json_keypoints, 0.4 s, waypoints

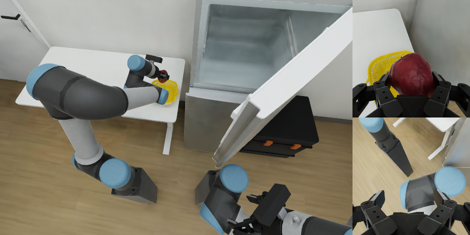R -125 -197 541, 23 40 -89, 69 -71 -14, 85. L 592 102 261, 44 -34 -83, -40 -90 16, 66. Camera -140 -18 1116, 47 2 -88, 4 -100 -1
{"right": {"points": [-153.1, -245.5, 647.0, -161.1, -160.1, 548.0, -88.9, -234.9, 533.3]}, "left": {"points": [539.3, 142.8, 360.6, 574.7, 63.4, 267.4, 608.8, 140.8, 253.9]}}

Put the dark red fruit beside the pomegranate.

{"right": {"points": [-153.2, -245.6, 646.8, -161.1, -160.2, 547.8, -89.0, -234.9, 533.2]}, "left": {"points": [560.9, 311.3, 253.5, 628.5, 255.1, 168.7, 639.1, 299.0, 160.5]}}
